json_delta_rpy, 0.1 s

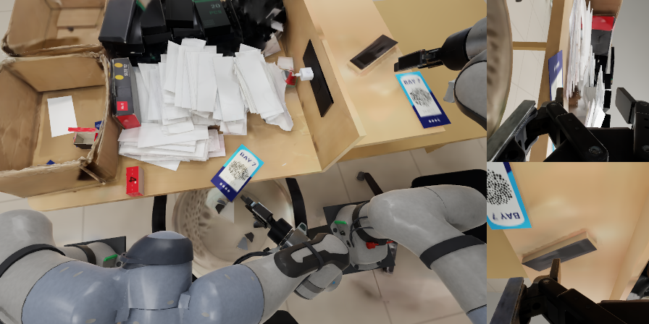R 349 -507 395, 48 -1 -87, -1 100 -2, 88. L 118 -73 59, 77 62 -15, 11 10 99, 60. Camera -12 0 852, 33 -9 -94, -15 -99 5

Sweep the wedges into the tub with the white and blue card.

{}
